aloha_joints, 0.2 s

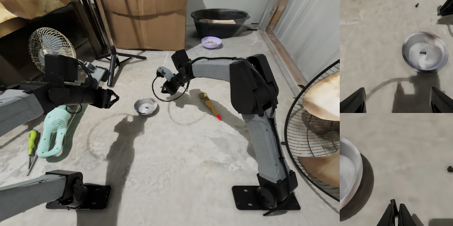R joints 30 134 108 -28 -24 -27, 473 39 65, 26 62 -74, 91 -42 -3, 7. L joints -5 63 46 -27 12 11, 319 243 173, 69 -28 -67, -38 -93 -1, 62. Camera -80 -1 545, 64 1 -77, 1 -100 -1
[-0.096, 1.091, 0.804, -0.465, 0.209, 0.199, 0.63, 0.519, 2.342, 1.890, -0.494, -0.422, -0.466, 0.07]

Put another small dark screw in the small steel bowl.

[-0.096, 1.091, 0.804, -0.465, 0.209, 0.199, 0.63, 0.596, 2.260, 1.874, -0.535, -0.284, -0.350, 0.00]
